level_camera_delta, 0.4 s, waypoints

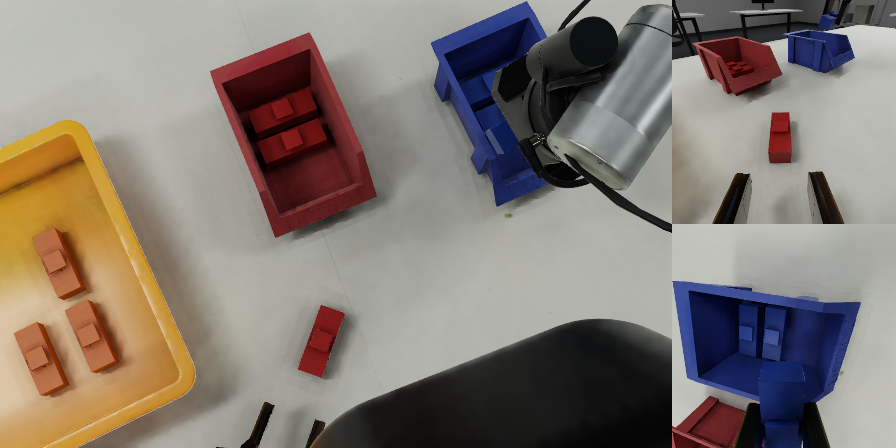R 183 874 281, -11 97 22, 52 25 -82, 26. L -44 951 -2, 32 29 90, 94 1 -33, 41. Camera 1000, 0 98 20, 100 0 0

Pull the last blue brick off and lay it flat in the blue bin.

R514506511500515503482 L500500500500501499501
